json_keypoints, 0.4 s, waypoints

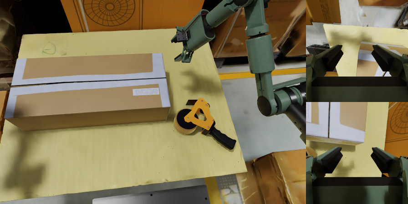R 673 -127 225, 25 33 -91, 96 6 28, 65. L 476 551 206, -15 -12 -98, 99 5 -16, 65. Camera 148 67 860, 43 -11 -89, -12 -99 7
{"right": {"points": [643.2, -167.0, 333.9, 632.3, -129.4, 212.7, 714.1, -124.5, 237.0]}, "left": {"points": [493.8, 565.5, 324.0, 517.6, 553.6, 199.5, 433.9, 549.1, 212.8]}}

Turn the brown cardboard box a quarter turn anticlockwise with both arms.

{"right": {"points": [643.1, -167.2, 332.8, 627.3, -130.0, 210.2, 718.6, -124.6, 237.1]}, "left": {"points": [494.1, 564.1, 323.2, 522.7, 552.4, 197.9, 428.9, 547.4, 213.0]}}
